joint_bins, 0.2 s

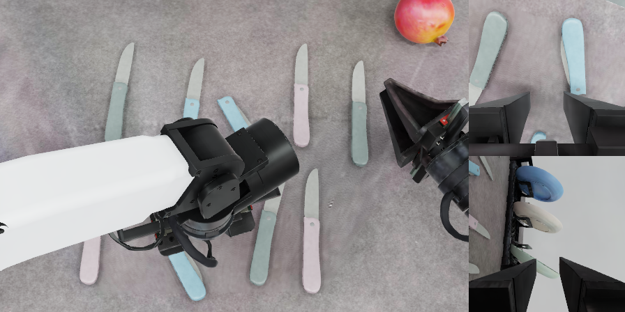R joints 0 99 11 87 -34 90, 337 -199 139, 83 56 -1, 1 1 100, 24. L joints -57 112 77 -53 -11 -74, 223 9 34, 16 6 -99, -30 96 1, 35. Camera 2 -15 723, 41 -2 -91, -1 -100 2

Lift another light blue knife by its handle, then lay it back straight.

128 128 128 128 128 128 72 115 117 116 126 127 116 98
